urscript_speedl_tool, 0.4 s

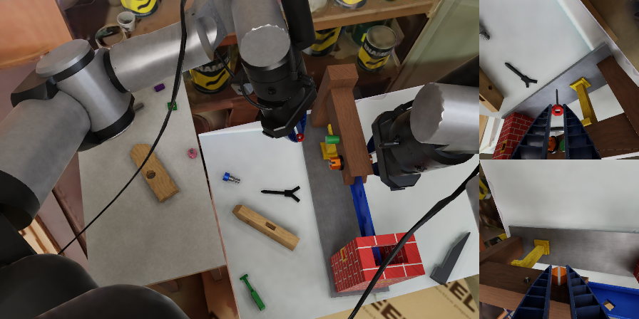R 234 645 286, -6 96 26, 10 26 -96, 19. L 112 660 344, 32 94 -14, 55 -6 83, 16. Camera 775, 0 91 41, 100 0 0

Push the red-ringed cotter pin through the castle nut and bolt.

speedl(in_tool([0.000, 0.000, 0.000, 0.00, 0.00, 0.00]), a=5) # right
rq_move(255) # right
speedl(in_tool([-0.128, -0.028, -0.083, -0.22, -1.14, 0.03]), a=5) # left
rq_move(255) # left
